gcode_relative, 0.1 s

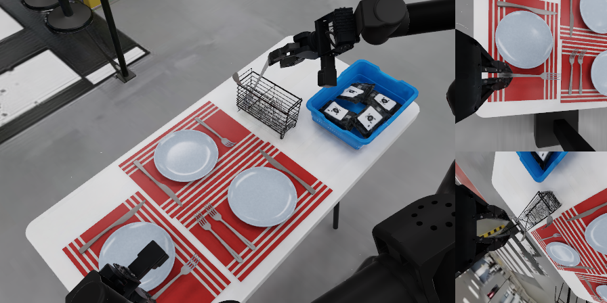R 620 -153 246, 65 15 -74, 34 82 47, 39. L 392 519 53, 2 -26 -97, -100 -4 -1, 13. Camera 38 577 1059, 44 -40 -80, -68 -73 -1

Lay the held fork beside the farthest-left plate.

T1 G91 G1 X3.2 Y-2.1 Z-4.0 A0.1 B0.4 C-2.4 S38.8
T2 G91 G1 X-0.2 Y0.1 Z-6.2 A0.0 B0.0 C0.0 S0.0
